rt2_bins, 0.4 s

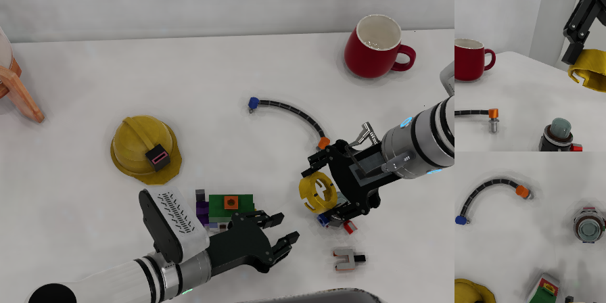R 308 -128 185, 11 42 -90, -88 -37 -28, 50. L 289 -80 93, 31 -86 -41, -88 -42 21, 30. Camera 98 21 775, 43 -5 -90, -12 -99 0

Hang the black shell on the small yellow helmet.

0 134 108 106 68 129 122 99 131 106 108 161 104 123 133
